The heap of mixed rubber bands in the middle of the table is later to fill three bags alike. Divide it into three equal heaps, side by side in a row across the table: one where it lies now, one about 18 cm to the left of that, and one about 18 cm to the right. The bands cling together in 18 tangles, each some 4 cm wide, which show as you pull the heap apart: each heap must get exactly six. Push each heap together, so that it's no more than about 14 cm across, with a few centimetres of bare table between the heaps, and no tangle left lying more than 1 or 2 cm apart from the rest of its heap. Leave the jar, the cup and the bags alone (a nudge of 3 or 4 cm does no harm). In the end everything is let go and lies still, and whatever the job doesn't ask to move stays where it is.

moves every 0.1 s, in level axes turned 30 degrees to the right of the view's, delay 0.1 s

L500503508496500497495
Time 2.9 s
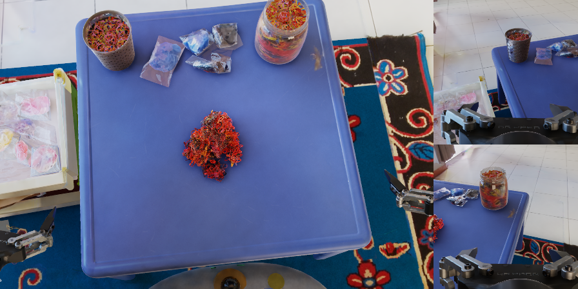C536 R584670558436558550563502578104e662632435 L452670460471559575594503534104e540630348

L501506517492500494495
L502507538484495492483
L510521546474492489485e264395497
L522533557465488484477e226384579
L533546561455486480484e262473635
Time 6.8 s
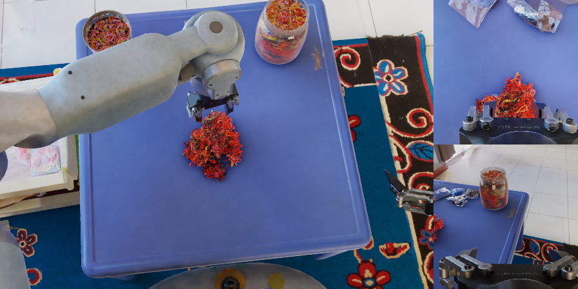C536 R584670558436558550563502578104e662632435 L496700540500600500568500574053e453608463

L501505501500500500465e503508499
L500503500500500500465e502507499
L501501500500500500475
L501500500500500500488
L501500500500500500488
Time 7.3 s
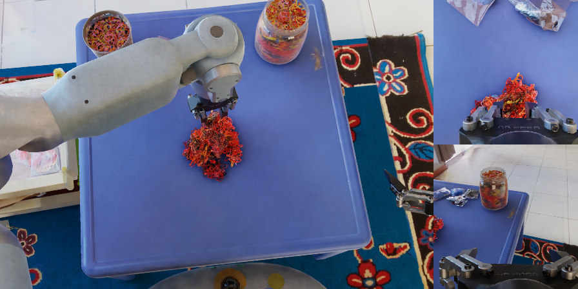C536 R584670558436558550563502578104e662632435 L496702540500600499567500574032e454610463

L501500501500500500488
L500492500
L499485500500501500490
L500475488501504500490
L499471475501506500490
L501478456500508500490
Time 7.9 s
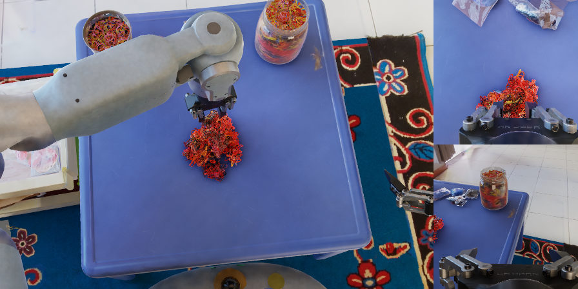C536 R584670558436558550563502578104e662632435 L496694535500600499571501571032e450608458

L502487445500510500490
L503494442500510499490
L503496445500509499490
L504497461500506500490
L504498475500504500490e492483487
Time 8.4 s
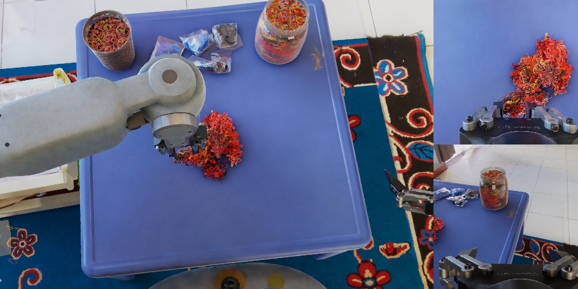C536 R584670558436558550563502578104e662632435 L496690511500600500580500561032e442604442

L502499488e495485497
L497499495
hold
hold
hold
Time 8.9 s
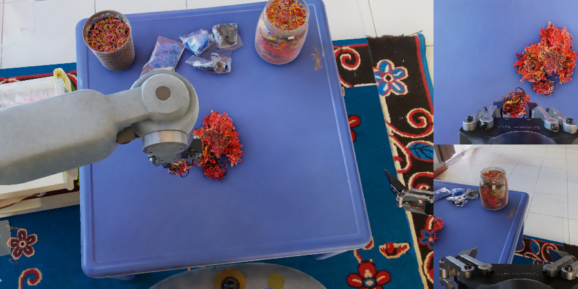C536 R584670558436558550563502578104e662632435 L497690508500600500581500559032e440601439

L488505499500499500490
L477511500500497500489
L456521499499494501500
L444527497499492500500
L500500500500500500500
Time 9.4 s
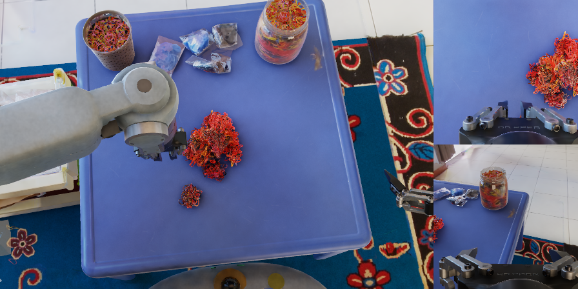C536 R584670558436558550563502578104e662632435 L485695508500600500578499562019e439601435

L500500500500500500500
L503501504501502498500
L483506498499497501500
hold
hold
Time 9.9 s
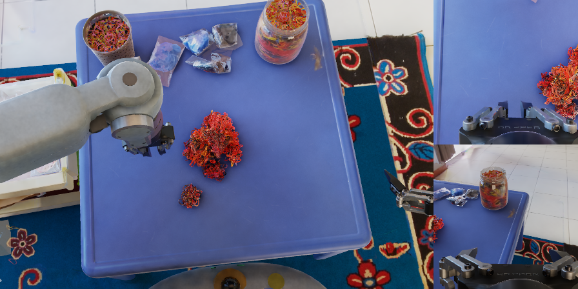C536 R584670558436558550563502578104e662632435 L482696508500600500577500564019e438601433

hold
L509503496500500500524
L516506493500500501524
L532511487499501500523
L543514483499501500510
L547515481500502499510
